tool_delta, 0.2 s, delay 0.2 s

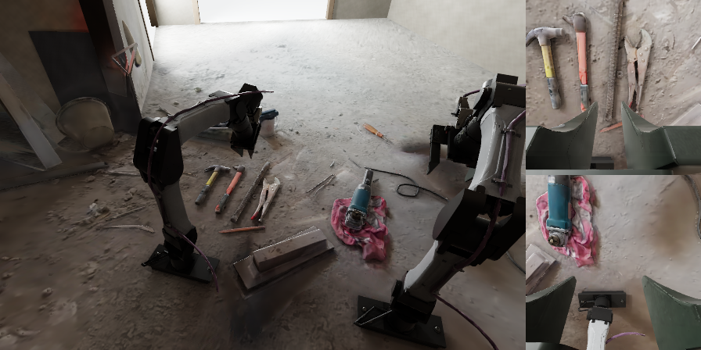R 474 472 545, 13 89 44, 96 1 -29, 87. L -56 584 774, 14 86 49, 96 0 -28, 30. Camera 790, 0 66 75, 100 0 0

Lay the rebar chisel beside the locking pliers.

done
